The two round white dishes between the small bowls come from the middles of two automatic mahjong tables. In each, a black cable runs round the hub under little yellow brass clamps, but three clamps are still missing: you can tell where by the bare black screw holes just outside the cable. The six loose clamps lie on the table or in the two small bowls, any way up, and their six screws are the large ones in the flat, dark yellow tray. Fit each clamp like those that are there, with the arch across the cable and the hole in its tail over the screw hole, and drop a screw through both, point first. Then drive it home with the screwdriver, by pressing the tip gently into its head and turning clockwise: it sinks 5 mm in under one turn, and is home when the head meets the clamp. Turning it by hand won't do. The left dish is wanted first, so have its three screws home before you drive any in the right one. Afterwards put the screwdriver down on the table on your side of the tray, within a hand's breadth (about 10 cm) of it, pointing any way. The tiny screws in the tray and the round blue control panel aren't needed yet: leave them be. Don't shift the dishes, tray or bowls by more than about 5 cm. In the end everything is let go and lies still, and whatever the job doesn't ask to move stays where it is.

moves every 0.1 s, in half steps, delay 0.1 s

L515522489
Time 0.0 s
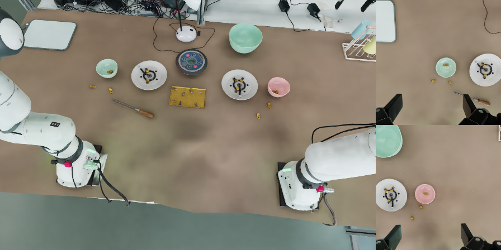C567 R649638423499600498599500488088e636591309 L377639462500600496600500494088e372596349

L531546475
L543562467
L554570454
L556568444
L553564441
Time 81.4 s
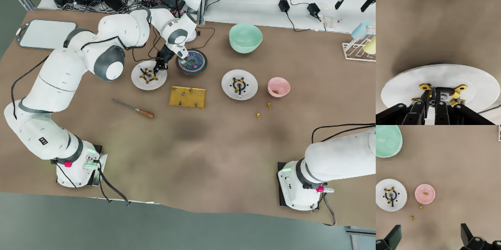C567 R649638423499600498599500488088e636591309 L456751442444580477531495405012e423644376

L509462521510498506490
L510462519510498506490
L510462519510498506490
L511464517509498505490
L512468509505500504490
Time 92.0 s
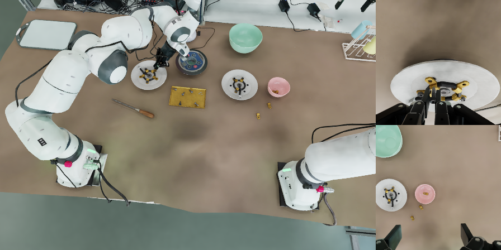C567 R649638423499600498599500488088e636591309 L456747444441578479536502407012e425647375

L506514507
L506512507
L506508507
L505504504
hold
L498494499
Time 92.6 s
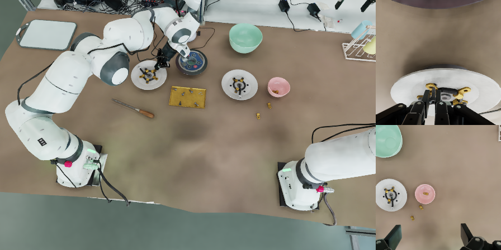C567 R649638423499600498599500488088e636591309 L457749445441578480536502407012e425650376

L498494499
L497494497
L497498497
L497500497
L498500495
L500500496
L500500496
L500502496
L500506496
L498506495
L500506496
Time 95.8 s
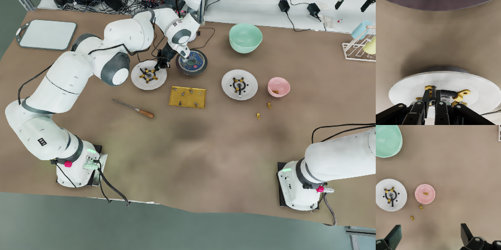C567 R649638423499600498599500488088e636591309 L457750445441578479537502407012e425651376

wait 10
L499504504
L499506504
L499510502
L499512502
L499512502
L499512502
L499512502
L499512502
L499512502
L499512502
L499512502
L499512502
L499512502
L499512502
L499512502
L499512502
L499512502
L499504502
L499494502
L499486502
L499476502
L500468500
L500458500
L499460497
L497464492
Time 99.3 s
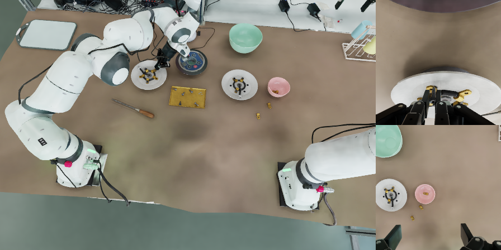C567 R649638423499600498599500488088e636591309 L457750446442579479537503407012e425651377

L495466490
L497468486
L497468486
L497468486
L499470487
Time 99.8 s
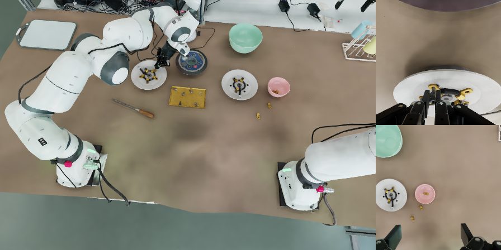C567 R649638423499600498599500488088e636591309 L457749447442579479538503407012e425651377

L500478489
L499488491
L497498492
L493504495
L494506500
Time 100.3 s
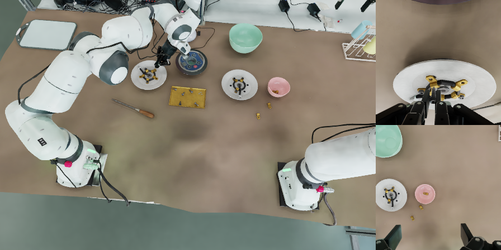C567 R649638423499600498599500488088e636591309 L458745445442578479537503407012e425648376

L497504503
L500502506
L501500509
L501500509
L501500509
L502502507
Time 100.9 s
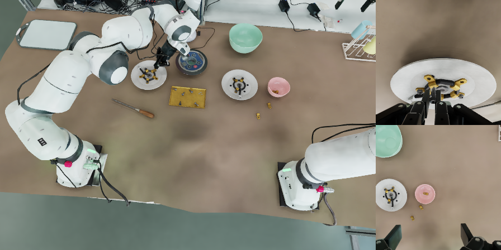C567 R649638423499600498599500488088e636591309 L457745444441578478537502407012e425648376

L500502504
hold
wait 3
L500508500
L499514502
L499518502499500502490
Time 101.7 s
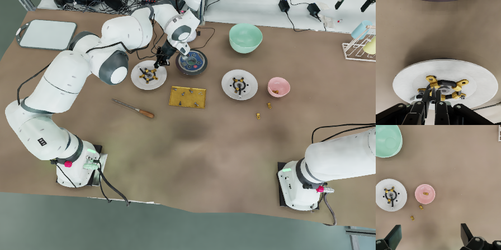C567 R649638423499600498599500488088e636591309 L457745445441578479536503407012e425648376

L499522502
L499522504
L500520504
L502516505
L502514505
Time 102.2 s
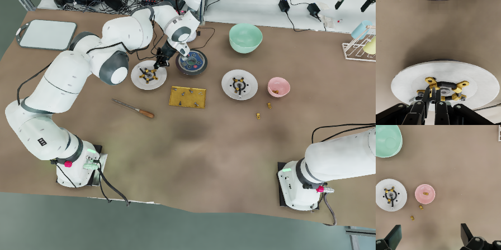C567 R649638423499600498599500488088e636591309 L456747445441578479536502407012e425649376

L502512505
L504512506
L504512506
L504510506
L504506506
L503502503
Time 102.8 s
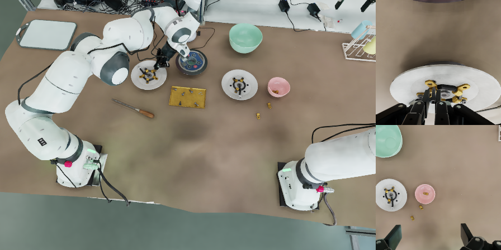C567 R649638423499600498599500488088e636591309 L456748445441578479536502407012e425650376

hold
L500496500
L499496497
L499496497
L498496495
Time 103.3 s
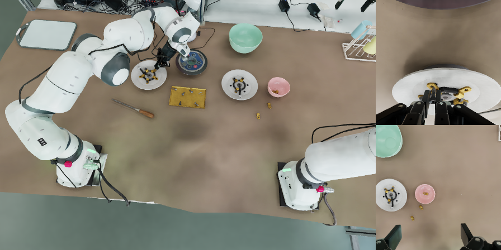C567 R649638423499600498599500488088e636591309 L457749446441578479536503407012e425651376

L498498495
L498498495
L498498495
L499498497
L499498497
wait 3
L501502498
L501506498
L501506498
L501506498
L501506498
L501506498
L501504498
hold
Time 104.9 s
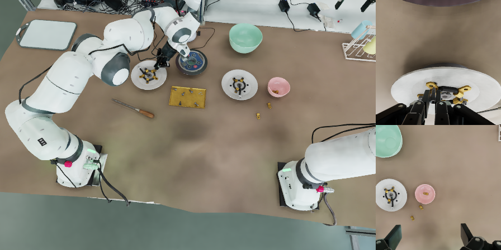C567 R649638423499600498599500488088e636591309 L457749445440577479536503407012e425651376

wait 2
L502504501
L502508501
L502508501
L504506501
L504504501
L504502501
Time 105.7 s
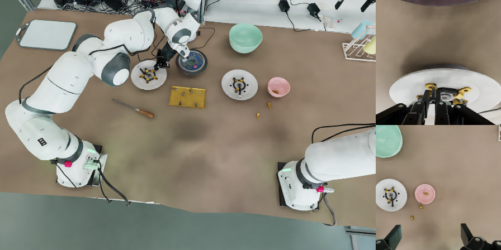C567 R649638423499600498599500488088e636591309 L456750445440577479536502407012e425652377

L506502502
L506502502
L506502502
L503502503
L503502503
hold
hold
hold
L500504500
L500506500
L500506500
L500506500
L498504499
L497504501
L497504501
L497504501
L497504501
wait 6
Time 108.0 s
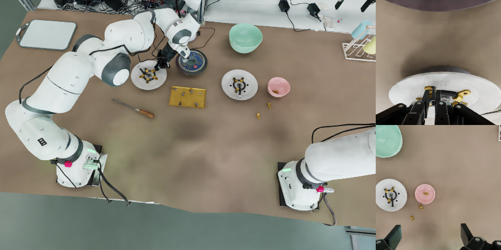C567 R649638423499600498599500488088e636591309 L457750445441578479537503407012e426652377

hold
L499504502
L499506502
L499510502
L499512502
L499512502
L499512502
L499512502
L499512502
L499512502
L499512502
L499512502
L499512502
L499512502
L499512502
L499512502
L499512502
L499512502
L499502502
L499494502
L499484502
L500476500
L500466500
L501458498
L501460498
L498462493
L497464490
L499466487
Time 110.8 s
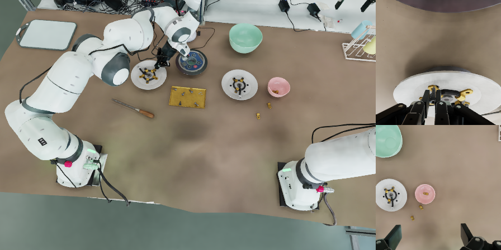C567 R649638423499600498599500488088e636591309 L457749447442579479537503407012e425652377

L499466487
L499466487
L499470487
L501476487
L500486489
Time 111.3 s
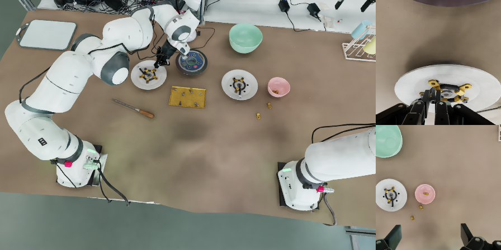C567 R649638423499600498599500488088e636591309 L457746447441578479538503407012e425651377

L497496490
L496504494
L494506498
L496506500
L499502504
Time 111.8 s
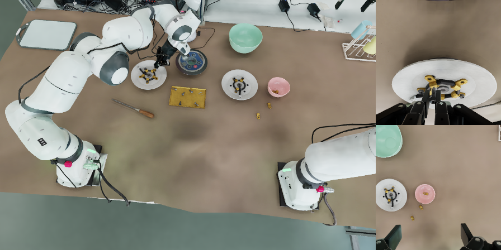C567 R649638423499600498599500488088e636591309 L457745445440577479537503407012e425649376

L500500504
L502500505
L502500505
L502502505
L500504504
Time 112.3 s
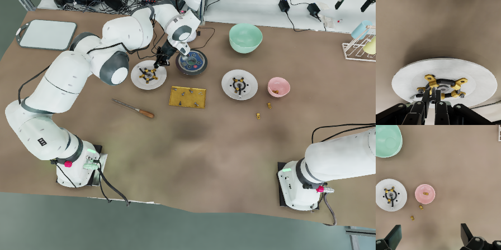C567 R649638423499600498599500488088e636591309 L457745445440577479536502407012e425649376

L500504504
L499504502
hold
hold
hold
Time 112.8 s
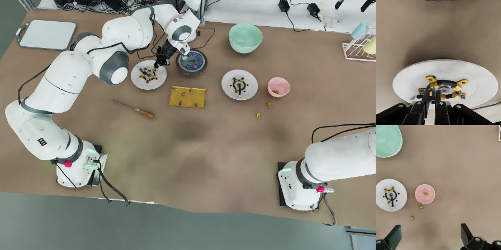C567 R649638423499600498599500488088e636591309 L457745445441578479536503407012e425649376

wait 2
L498504499
L496510500500498500490
L494512500
L494514500
L492516499
L494514498499496502490
L496510499
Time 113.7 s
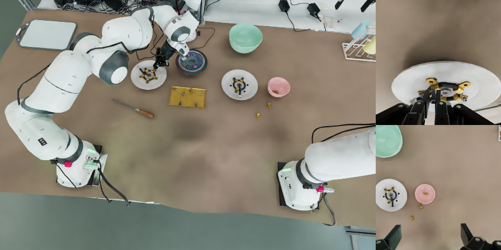C567 R649638423499600498599500488088e636591309 L455747445441578479537502407012e425649376

L500506500
L503506499
L503506499
L503506499
L503506499
L503506499
L504504500
L504502500
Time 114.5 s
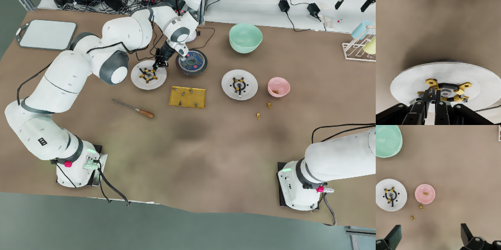C567 R649638423499600498599500488088e636591309 L455748445440577478537502407012e425650377

L504498500
L504498500
L503498499
hold
hold
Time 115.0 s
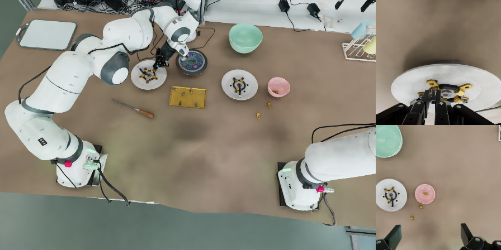C567 R649638423499600498599500488088e636591309 L455748446440577478538503407012e425651377

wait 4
L499502497
L499506497
L499506497
L498506499
L500504500
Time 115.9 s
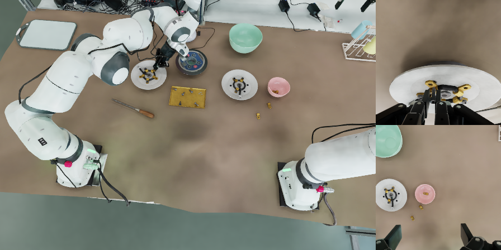C567 R649638423499600498599500488088e636591309 L455749445440577477538502408012e425651377

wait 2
L499504502
L499508502
L499508502
L501506503
L501504503
L501502503
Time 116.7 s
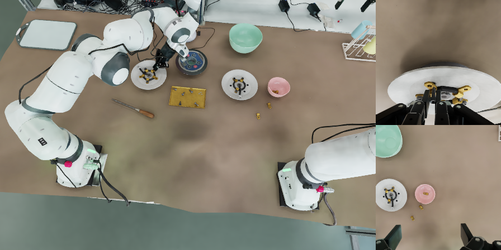C567 R649638423499600498599500488088e636591309 L455750445440577477538502408012e425652377

L503502503
L503502503
L503502503
L503502503
L503502503
L503502503
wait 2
L499504502
L500508500
L500508500
L500508500
L500508500
L500508500
L500508500
L500508500
L500508500
L500508500
L500508500
L499508502
L499506502
L499506502
L500508500
L500496500
L499486502
L499474502
L500464500
L500464500
L498464499
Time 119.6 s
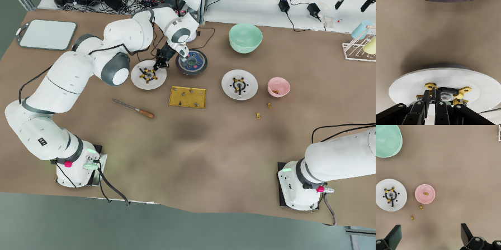C567 R649638423499600498599500488088e636591309 L455750445440577478538503408012e425652377

L496464499
L496464499
L495464496
L495464496
L495466496
L492474493
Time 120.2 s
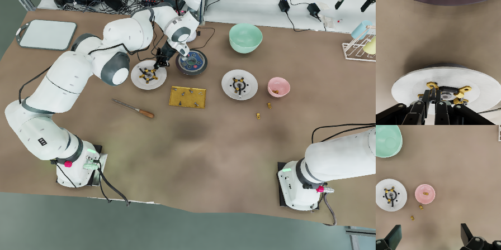C567 R649638423499600498599500488088e636591309 L456748446441578478538503408012e425651377

L490484492
L492494493
L492502493
L495506496
L496504499
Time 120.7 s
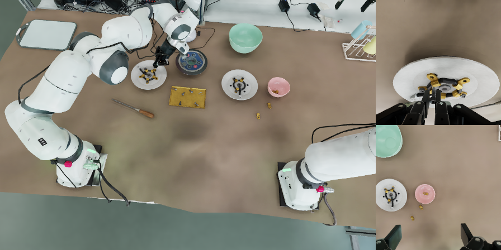C567 R649638423499600498599500488088e636591309 L455745445441577477539503408012e425649376

hold
hold
L503498503
L503498503
hold
hold
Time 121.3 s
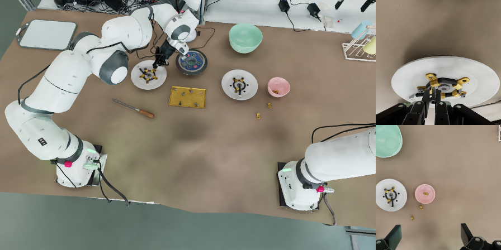C567 R649638423499600498599500488088e636591309 L455745445440577477538502408012e425649376

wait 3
L499508504
L498512506
L497514507
L495518509
L494524510
L493524512
L495524513
L496522511
L498520512
L498518512
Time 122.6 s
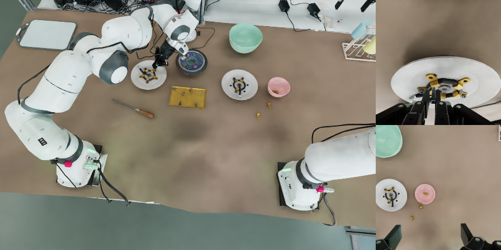C567 R649638423499600498599500488088e636591309 L454746445440577477538502408012e424649377

L498518512
L498516510
L499512508
L502506507
L502500505
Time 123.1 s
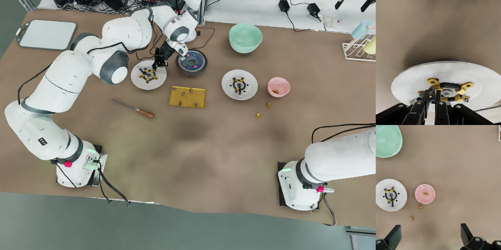C567 R649638423499600498599500488088e636591309 L454748446440577477538502408012e424650377

L505496504
L503496503
hold
hold
hold
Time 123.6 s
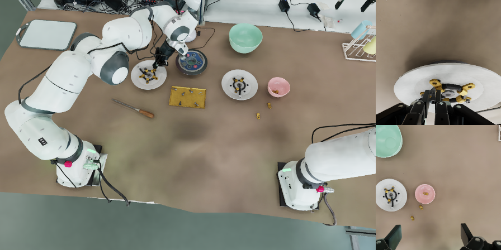C567 R649638423499600498599500488088e636591309 L454748447441577478538503408012e424651377

L497500497
L497500497
L499498497
L499496497
L499496497
L499500497
L499504497
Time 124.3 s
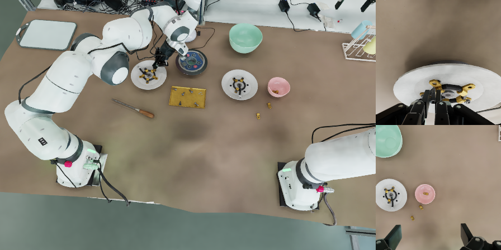C567 R649638423499600498599500488088e636591309 L454748447441577478538503408012e424651377

L499504497
L501504498
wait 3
L501504498
L501506498
L503506499
L502504501
hold
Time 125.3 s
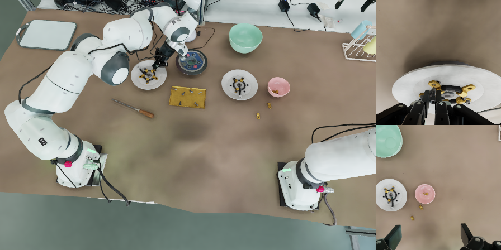C567 R649638423499600498599500488088e636591309 L454749446440577477538502408012e425652377

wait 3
L501504498
L501506498
L501506498
L501504498
hold
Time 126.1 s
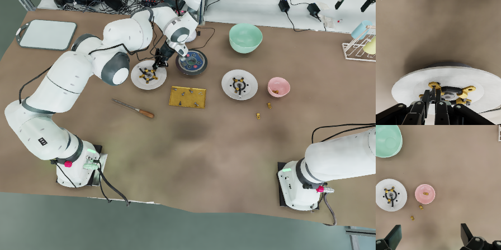C567 R649638423499600498599500488088e636591309 L454750446440577477538502408012e425652378

hold
hold
L502502501
L502504501
L502504501
L502504501
L502504501
L502504501
L502504501
L502504501
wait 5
L501500496
L503500497
L504500495
L505500493
L505500493
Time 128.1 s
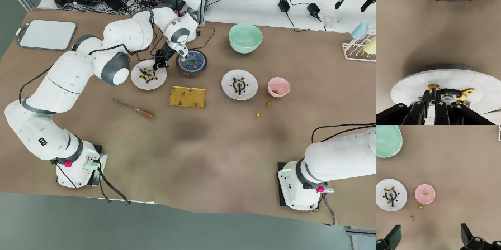C567 R649638423499600498599500488088e636591309 L455751446440577478538502407012e425653378

L507500492
L507500492
L505500491
L504498495
L501498496
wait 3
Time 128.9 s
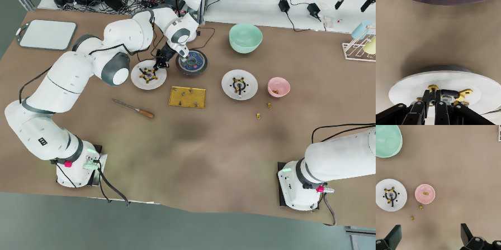C567 R649638423499600498599500488088e636591309 L455751446441577477538502407012e425653377

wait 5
L496498499
L496502499
L496504499
L496504499
L496504499
L496504499
L496504499
L496504500
L496504499
L498504499
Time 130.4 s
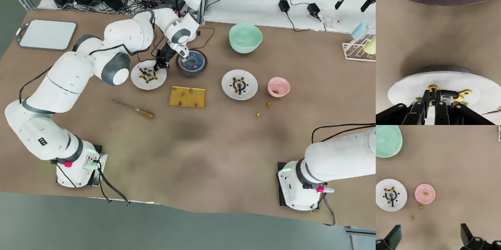C567 R649638423499600498599500488088e636591309 L455751445440577477538502408012e425653377

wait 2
L498506499
L498510499
L498508499
L498508499
L499506497
L501506498
L501506498
L501506498
L501506498
L501504498
L499504497
L499504497
hold
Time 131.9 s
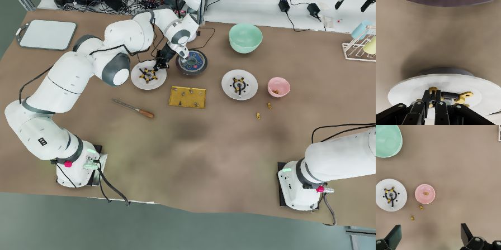C567 R649638423499600498599500488088e636591309 L455752445440577478538503408012e425653377

hold
hold
hold
L501496498500500500514
L501496498500500500510
